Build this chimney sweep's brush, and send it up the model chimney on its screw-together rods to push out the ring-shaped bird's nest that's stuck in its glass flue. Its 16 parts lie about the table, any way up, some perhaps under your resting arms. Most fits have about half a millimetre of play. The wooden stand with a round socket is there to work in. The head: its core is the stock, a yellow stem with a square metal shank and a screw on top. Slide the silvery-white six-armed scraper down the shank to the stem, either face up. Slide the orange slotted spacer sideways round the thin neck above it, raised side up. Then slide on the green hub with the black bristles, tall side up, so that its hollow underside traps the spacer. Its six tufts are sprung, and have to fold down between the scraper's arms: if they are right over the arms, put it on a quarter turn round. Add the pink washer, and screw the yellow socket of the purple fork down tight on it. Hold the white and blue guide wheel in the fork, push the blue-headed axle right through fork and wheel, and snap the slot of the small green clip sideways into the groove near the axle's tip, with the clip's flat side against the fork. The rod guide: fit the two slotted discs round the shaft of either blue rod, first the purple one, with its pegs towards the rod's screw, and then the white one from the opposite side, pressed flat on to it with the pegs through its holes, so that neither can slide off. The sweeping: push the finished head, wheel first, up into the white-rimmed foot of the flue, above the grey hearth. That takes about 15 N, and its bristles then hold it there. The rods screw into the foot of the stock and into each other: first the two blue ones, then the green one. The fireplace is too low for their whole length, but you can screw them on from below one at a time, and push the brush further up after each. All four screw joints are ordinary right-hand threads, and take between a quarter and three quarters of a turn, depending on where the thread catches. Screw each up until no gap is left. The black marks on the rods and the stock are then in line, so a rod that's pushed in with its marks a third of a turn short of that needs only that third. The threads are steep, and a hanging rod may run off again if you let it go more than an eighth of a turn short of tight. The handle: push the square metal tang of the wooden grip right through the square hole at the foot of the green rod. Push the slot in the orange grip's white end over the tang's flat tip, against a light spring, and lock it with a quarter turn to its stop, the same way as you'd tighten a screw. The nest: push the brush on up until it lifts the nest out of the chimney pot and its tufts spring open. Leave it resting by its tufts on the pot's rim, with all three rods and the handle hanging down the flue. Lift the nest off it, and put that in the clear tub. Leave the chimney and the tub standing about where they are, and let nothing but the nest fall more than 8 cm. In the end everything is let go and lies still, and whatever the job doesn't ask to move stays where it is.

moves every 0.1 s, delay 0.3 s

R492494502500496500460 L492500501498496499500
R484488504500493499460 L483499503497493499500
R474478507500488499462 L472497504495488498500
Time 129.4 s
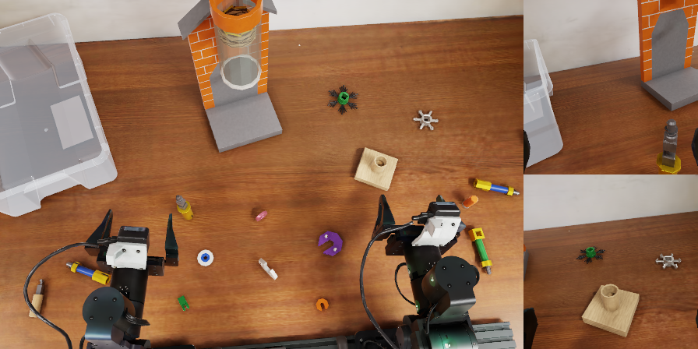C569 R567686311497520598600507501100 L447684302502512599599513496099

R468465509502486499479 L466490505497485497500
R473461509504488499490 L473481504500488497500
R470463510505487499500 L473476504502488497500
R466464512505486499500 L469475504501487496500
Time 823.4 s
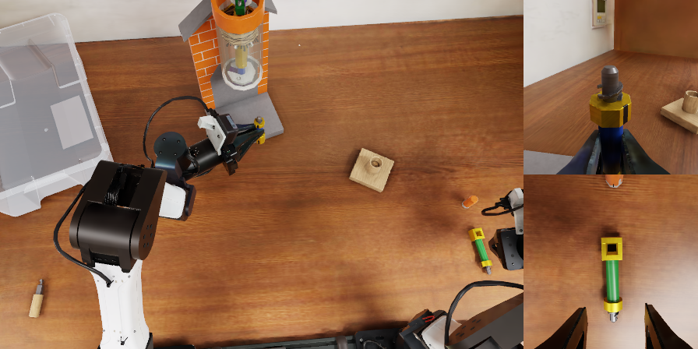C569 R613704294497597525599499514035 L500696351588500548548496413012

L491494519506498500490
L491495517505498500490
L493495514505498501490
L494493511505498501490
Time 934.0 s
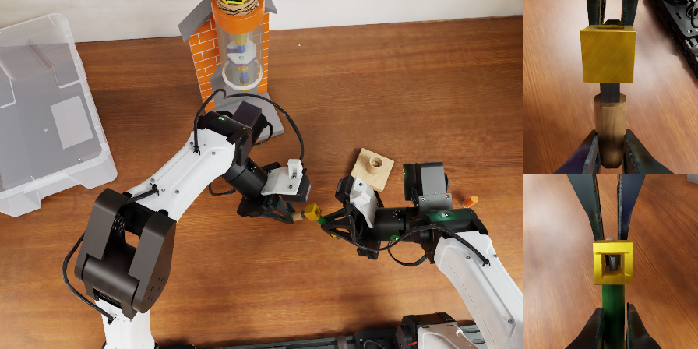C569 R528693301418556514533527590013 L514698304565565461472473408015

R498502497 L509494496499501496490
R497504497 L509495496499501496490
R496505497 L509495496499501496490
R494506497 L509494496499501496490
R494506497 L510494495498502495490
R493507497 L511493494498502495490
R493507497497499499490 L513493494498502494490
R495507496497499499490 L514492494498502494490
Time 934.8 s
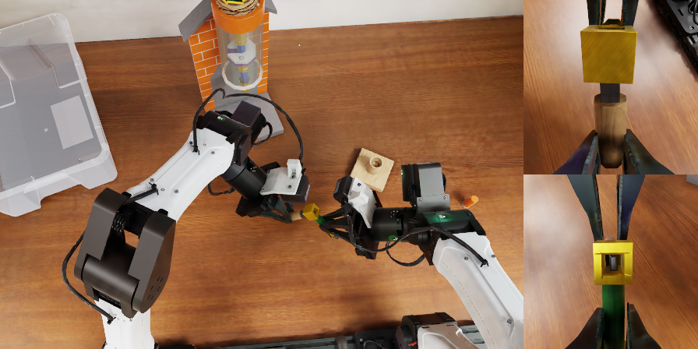C569 R528694301418556515533525591013 L513698305564566462472474408015

R496506496496499500490 L515491493497502494490
R496505495496499500490 L516491492497502493490
R496505495497498500490 L516491493497502493490
R497505495497498500490 L516491492497502493490
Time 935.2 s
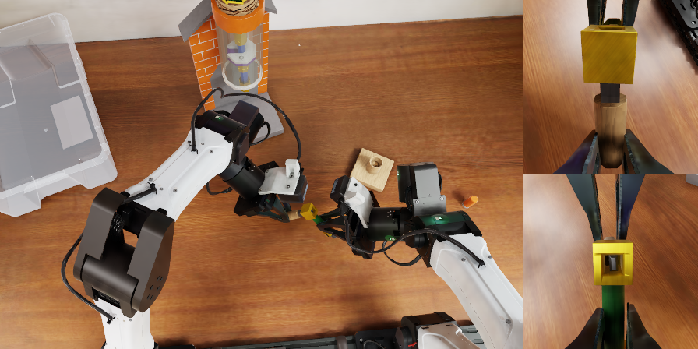C569 R527695302419556515534525591013 L513699305563567462473474407015

R497505496497498500490 L516490492497502493490
R497504496497498500490 L516490492497502493490
R497504495497498500490 L516490492497502493490
R497504496497498500490 L516490492497502493490
R497504496497498500490 L516490492497502493490
R497504496497498500490 L516490492497502493490
R497504496497498500490 L516490493497502493490
R497504496497498500490 L516490493497502493490
R497503495495501500490 L516490493497502493490
R497502494493503500490 L516490493497502493490
R497502493491504500490 L516490493497502493490
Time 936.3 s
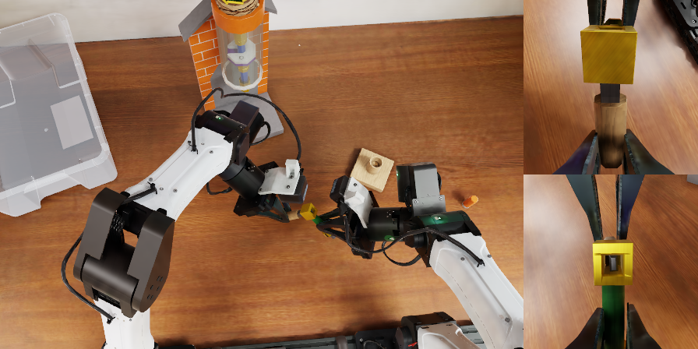C569 R527695302418556515534525591013 L512699305563568462473474407015

R497502493490505500490 L516490493497501492490
R497502495494502500490 L516490494498501493490
R498503497497499500490 L515491494497501493490
R498504498500496500490 L515491494497501493490
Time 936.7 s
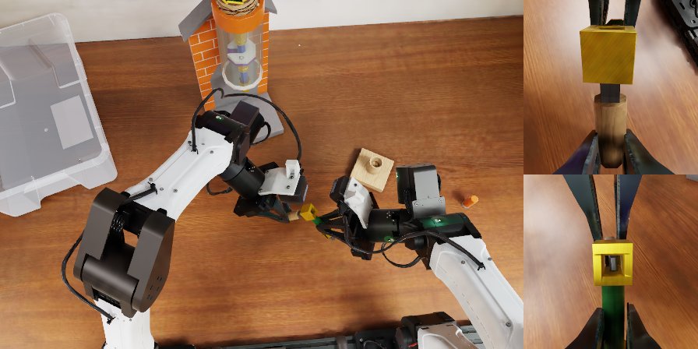C569 R526695301419556515536528589013 L513699305563568462472474408015

R499504499502494500490 L515491494497501493490
R499504499504492500490 L516490494497501493490
R499503500506491500490 L516490494497501492490
R499502498502495500490 L516489494497502491490
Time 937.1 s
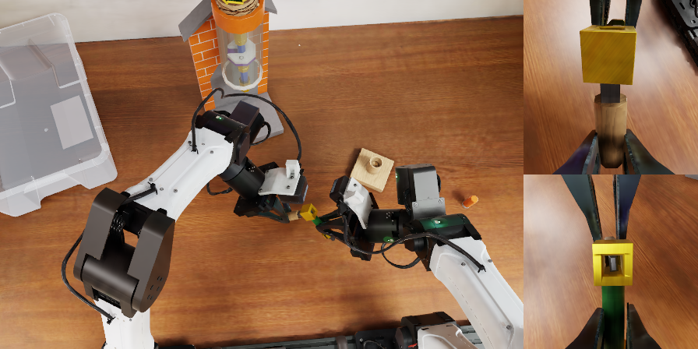C569 R526695301419556515536528589013 L512699305563568462473473408015

R498500497497499500490 L516489494497502491490
R498500497496500500490 L516489494497501491490
R498500497497500500490 L516489494497501491490
R498500497 L516489494497501491490
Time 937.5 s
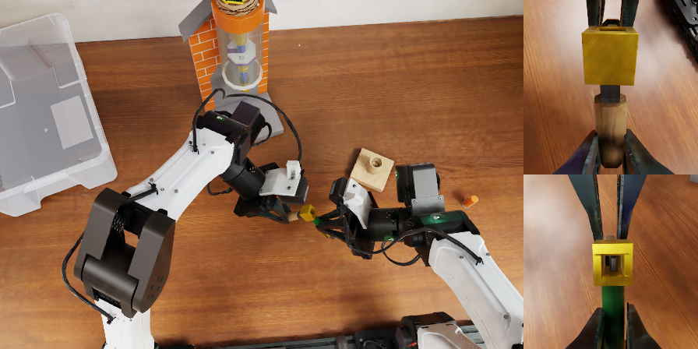C569 R526696301418556514532524591013 L512699305562569462473473408015

R498500497 L516489494497501491490
R498500497 L516489494497501491490
R498500497 L516489494497501491490
R498500497 L516489494497501491490
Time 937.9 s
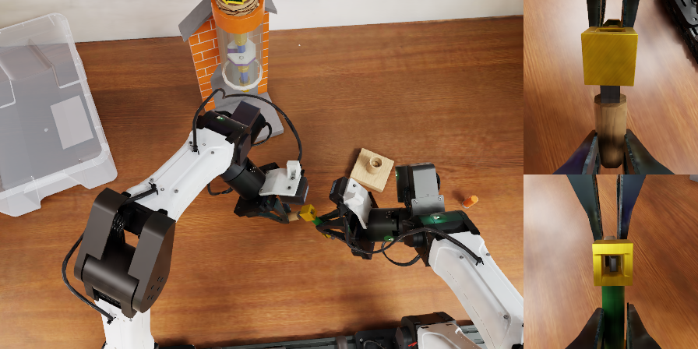C569 R526696301418556514533526591013 L512699305562569462473473408015

R498500497 L516489494497501491490
R498500497 L516489494497501491490
R498500497 L516489494497501491490
R498500497 L516489494497501491490
R498500497 L516489494497501491490
R498500497 L516489494497501491490
R500499497 L516489494497501491490
R501498497 L516489494497501491490
R501498498 L515489494497501491490
R501497499 L515489494497501491490
R500497499 L515489495497501491490
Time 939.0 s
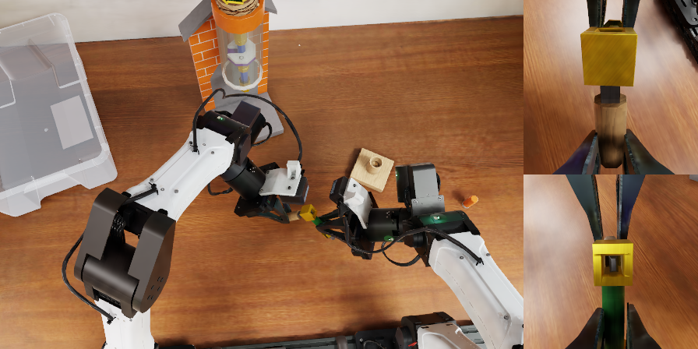C569 R527696301418556514533526591013 L513699305562569462473473408015

R500498499 L515489495497501491490
R500498499 L514489495497501491490
R500498500 L514489495497501491490
R500498499 L514489495497501491490
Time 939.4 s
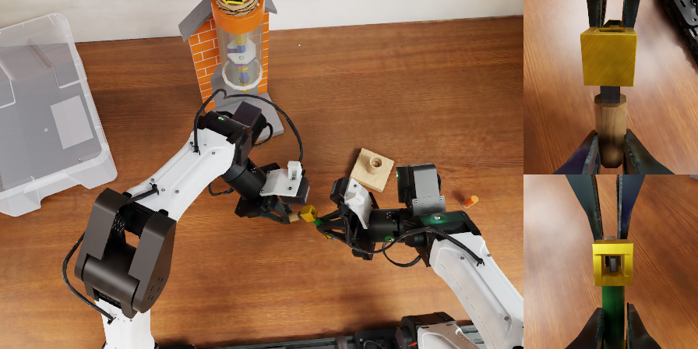C569 R527696301418556514533527590013 L513699304562569462473473408015

R500498499 L514489495497501491490
R500498500 L514489495497501491490
R500498500 L514489495497501491490
R500498500 L514489495497501491490
R500498500 L514489495497501492490
R500498500 L514489495497501492490
R500498500 L513490496498501492490
R500497502 L506495499498500495490
R500497502 L505495499498500496490
R500497502 L505495499498500496490
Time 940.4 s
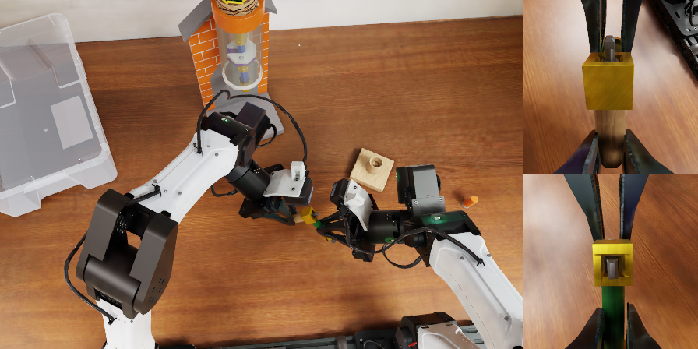C569 R527696300418556512533528590013 L515698303564566460471473408015

R500497502 L505495499498500496490
R500497502 L505495499498500496490
R500497502 L505495499498500496490
R500497502 L505495500499500496490
R500497502 L505495500499500496490
R500498502 L505496500499500496490
R500498502 L505495500499500496490
R500498502 L505496500499500496490
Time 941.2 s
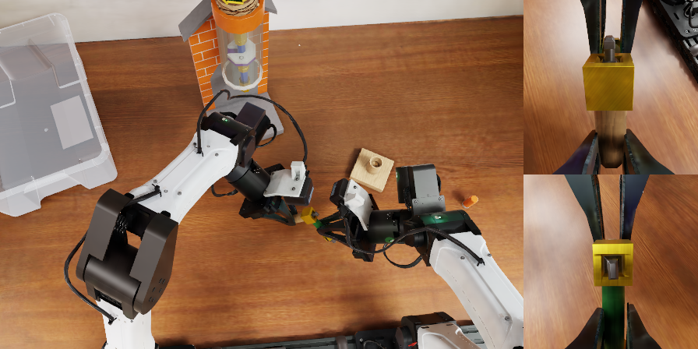C569 R527696300419557512533528590013 L515698303564565460471473408015

R500498502 L505496500499500496490
R500498502 L505496500499500496490
R500498502 L505496500499500496490
R500498502 L505496500499500496490
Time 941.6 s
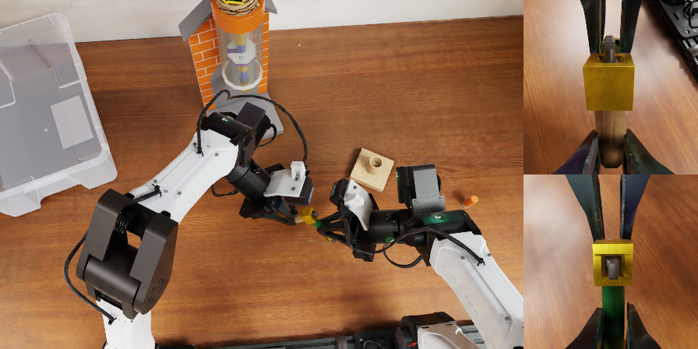C569 R527696300419557512533528590013 L515698303564565460470473408015

R499498502 L504496500499500497490
R499498502 L504496500499500497490
R500497502 L504496500499500497490
R500497502 L504495500499500497490
R500497502500500501516 L504496500499500497490
R500497502500500501516 L504496500499500497490
R500497502500500501512 L503497500
R500496503 L493507504502499504490
R500496503 L488512507503498507490
R500495503 L487514507504498508490
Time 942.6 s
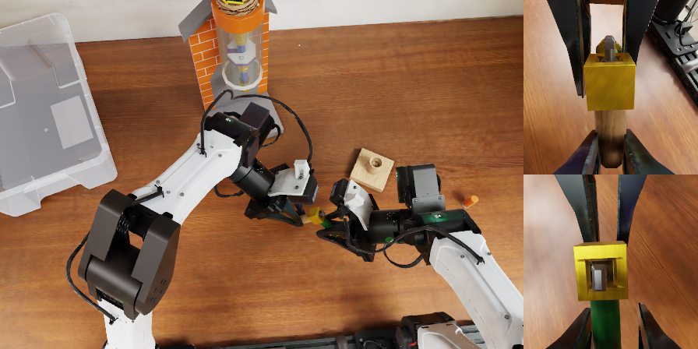C569 R527696300419557511533528590027 L519694302569558458467473409015

R500495503 L486515507503498509490
R500495503 L485515506503498510490
R500495503 L485516506503498510490
R500495503 L484516506503498510490
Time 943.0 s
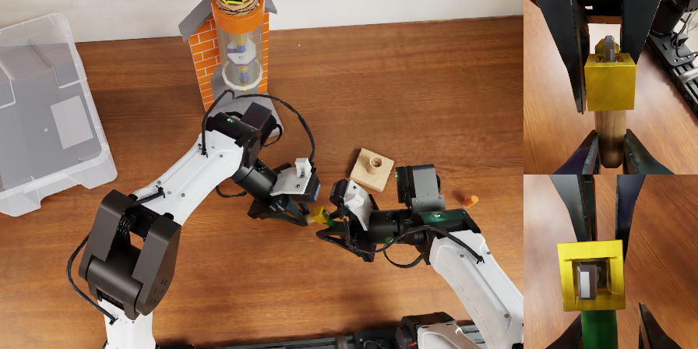C569 R527696299419557511532529590027 L521693302571555457466474410015

R500495503 L484516506503498510490
R500495503 L484516506503498510490
R499496503 L484516506503499510490
R499497502 L484516506503499510490
R499498501 L486516505503499510490
L486516505504499510490
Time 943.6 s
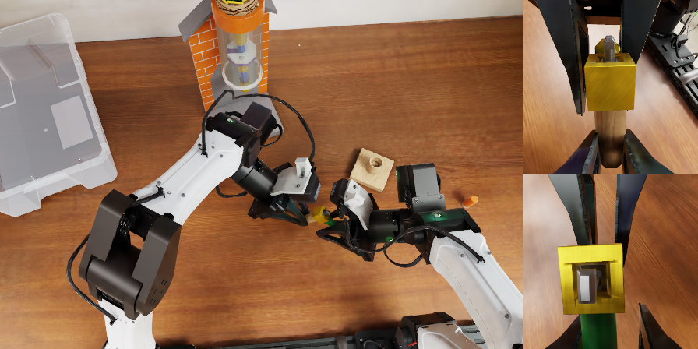C569 R527696300419557511532528590027 L521692302572555457466474410015

L486516505503499510490
L485516505503499510490
L485516505503499510490
R500499501501500500524 L485516505503499510490
R500499501501500500524 L486516505503499510490
R500499501501500500511 L486516505503499510490
L486516505503499510490
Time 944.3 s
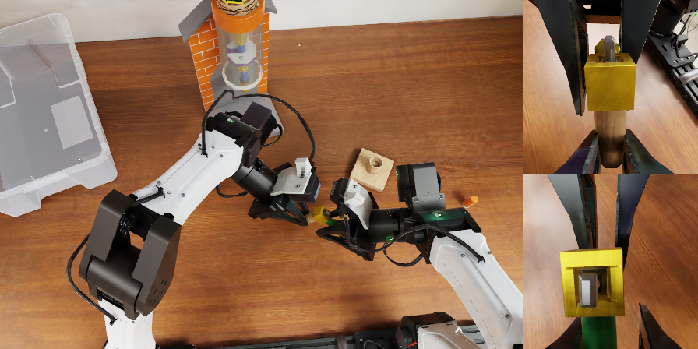C569 R527695300418557511532528590034 L521692302572555457466474410015

L485516505503499510490
L485516505503499510490
L487515505503499509490
L487515505503499509490
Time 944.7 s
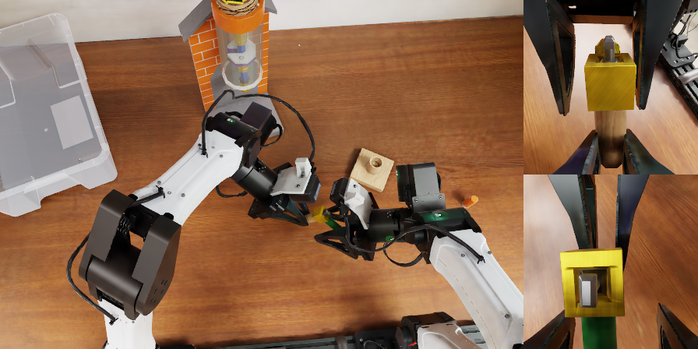C569 R527695300418557511532528591051 L521693302572555457466474410015

L487514505503499509490
L487514504503499509490
L487514505503499509490
L487514504503499509490
L487514504503499509490
L487514504503499509490
L487514504502499509490
L487513504502499509490
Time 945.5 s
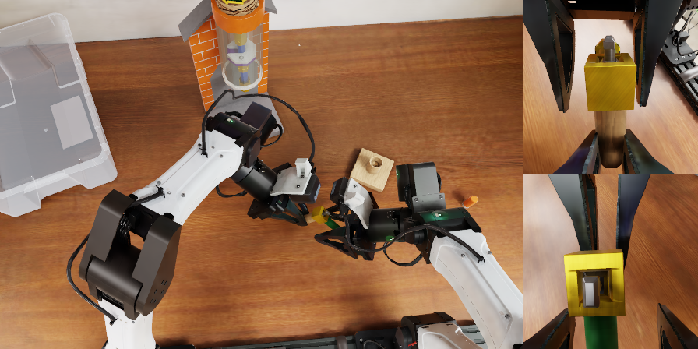C569 R527695300418557511532528591051 L520693302571556457466474409015

L489512504502499507490
L489511504502499507490
L489511504502499507490
L490511504502499507490
L490511503502499507490
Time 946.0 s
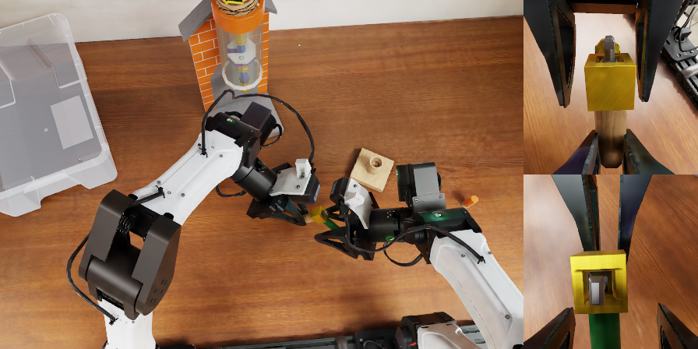C569 R527695300418557512532528591051 L520694302570558458467474409015

L490511503502499506490
L490511503502499506490
L490510502501499507490
L490510502501499507490
L490511503501499506490
L490511503502499506490
L490510503502499506490
L490510502501499507490
R506496499 L490510502501499507490
R512492498 L490511503502499506490
R517489497 L490510503502499506490
R519487498 L490510503501499507490
R519486498503499501500 L490511502501499507490
R519486499504498501500 L490511503502499506490
R518487499504498501500 L490510503502499506490
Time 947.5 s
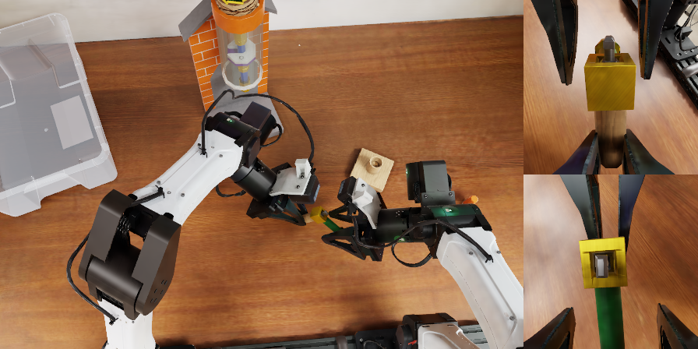C569 R531693299419558511533530589051 L520694302570558458467474409015

R518489499503498501500 L490511502501499507490
R512494499503498501500 L490510502501499507490
R506498500503498501500 L490511503501499507490
L490510503502499506490
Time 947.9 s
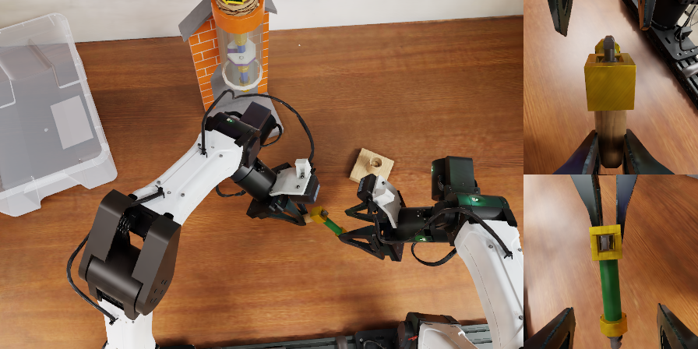C569 R537687298419557512534529589051 L520694302570558458467474409015

L490511503502499506490
R500501499497500501500 L490511503502499506490
R501501499497500501500 L490511502501499507490
R501501499 L490510502501499507490
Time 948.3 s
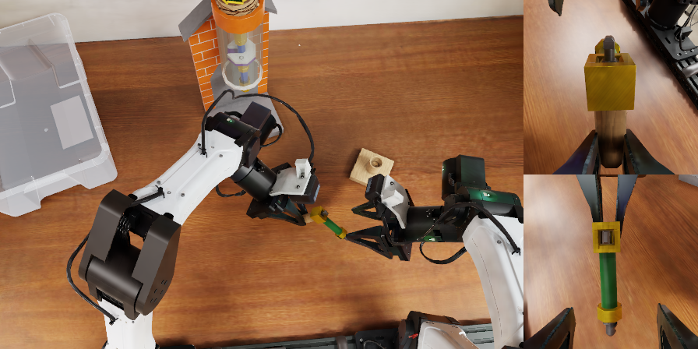C569 R539686299419557513532524592051 L520694302570558458467474409015

L490510502501499507490
L490511503502499506490
R500502499497501501500 L490510503502499506490
R500502499497501501500 L490510503501499507490
